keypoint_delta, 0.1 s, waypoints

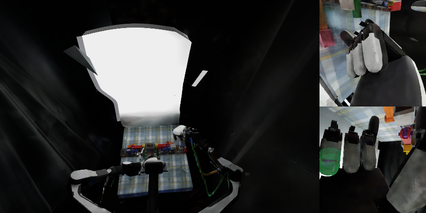R 103 1088 559, -56 74 -38, 39 -18 -90, 63, tips 51 122 68, 60 35 74, 27 85 -6, 44 78 -15, 57 75 -29. L -102 1156 449, -1 98 18, 100 0 5, 39, tips 37 -105 73, 41 -43 80, 19 -77 4, 34 -75 -9, 48 -74 -22. Camera 1183, -2 77 64, 100 3 0

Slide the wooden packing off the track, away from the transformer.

R501500500501498496498501505t500501500i500498500m500500500 L500508501493500498507500498t500502500i500498500
